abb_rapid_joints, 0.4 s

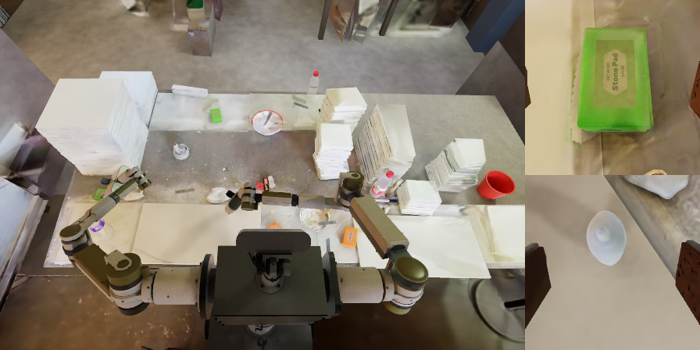R joints -24 101 -72 -124 -70 -149, 444 142 117, 20 29 -94, 82 -57 0, 68. L joints 28 38 -68 -37 79 -117, 538 776 82, 6 70 -71, 100 -10 -1, 84. Camera -149 40 1368, 52 -3 -85, -1 -100 3
T_ROB_R: MoveAbsJ [-23.6,101.3,-72.3,-124.1,-69.8,-148.8], vmax, fine, tool0;
T_ROB_R: g_MoveTo 68.3;
T_ROB_L: MoveAbsJ [28.5,37.9,-67.7,-37.3,79.0,-117.4], vmax, fine, tool0;
T_ROB_L: g_MoveTo 84.0;

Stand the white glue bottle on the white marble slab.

T_ROB_R: MoveAbsJ [-25.9,102.8,-68.9,-125.6,-68.4,-150.4], vmax, fine, tool0;
T_ROB_R: g_MoveTo 67.1;
T_ROB_L: MoveAbsJ [28.5,37.7,-68.3,-37.3,78.8,-117.4], vmax, fine, tool0;
